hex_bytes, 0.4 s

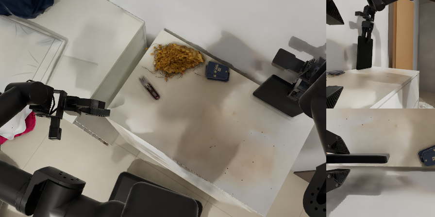R 429 979 295, 9 99 13, 52 -15 84, 28. L -183 1078 251, 99 0 -10, 0 100 0, 103. Camera 1200, 0 97 23, 100 0 0

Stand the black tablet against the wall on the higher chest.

8028DC77B6A680E7FCB46800800800800800800004
